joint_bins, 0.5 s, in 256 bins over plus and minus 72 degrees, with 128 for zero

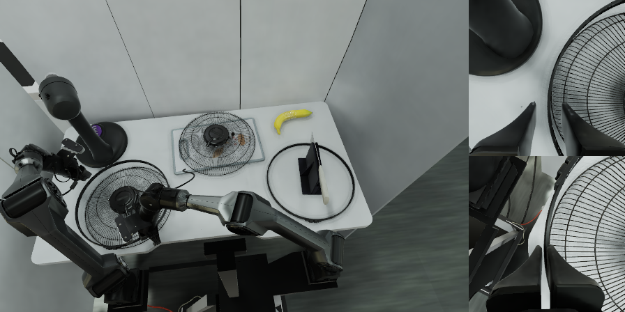R joints 71 145 -126 20 61 -58, 133 251 65, -19 38 -90, 87 49 3, 4. L joints 34 112 -78 -22 55 81, 370 468 102, 26 -17 -95, -58 -81 -1, 27. Camera -145 -38 940, 53 -3 -85, -10 -99 -2

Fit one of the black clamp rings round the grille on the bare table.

128 128 128 128 128 128 7 128 135 134 124 118 134 67
